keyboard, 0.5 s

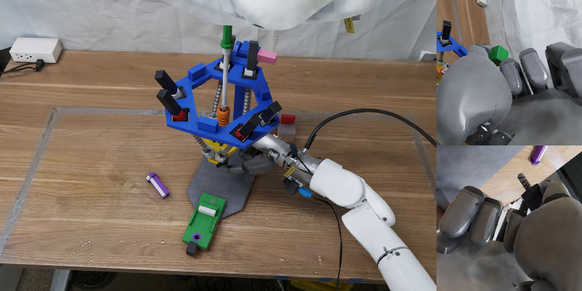R 13 743 530, -86 49 -15, 18 1 -98, 27, tips -30 -149 234, -28 -187 237, -7 -141 131, 15 -145 126, 32 -144 124. L 15 319 512, -75 48 46, 50 -6 86, 19, tips -47 146 236, -46 174 236, -18 134 146, 1 139 144, 16 150 121. Camera 853, 0 79 61, 100 -1 0

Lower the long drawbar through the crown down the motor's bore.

R> x27 L> a1 f15 w1 x19
